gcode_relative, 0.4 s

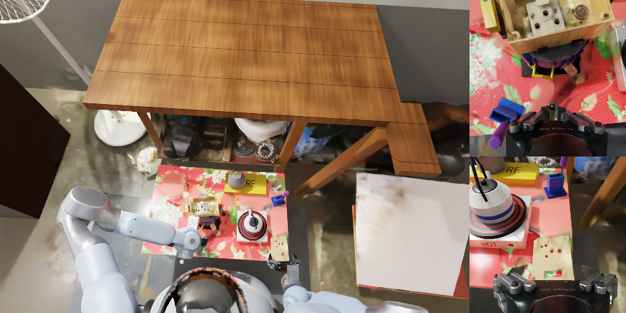R 257 -263 31, 64 5 -76, 8 -100 0, 99. L 280 111 79, 16 -4 -99, -9 -100 3, 13. Camera 75 -31 1362, 45 1 -89, 6 -100 2

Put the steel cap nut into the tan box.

T1 G91 G1 X0.0 Y0.0 Z0.0 A0.0 B0.0 C0.0 S100.1
T2 G91 G1 X45.6 Y-11.5 Z91.7 A-5.7 B-2.2 C5.5 S0.0
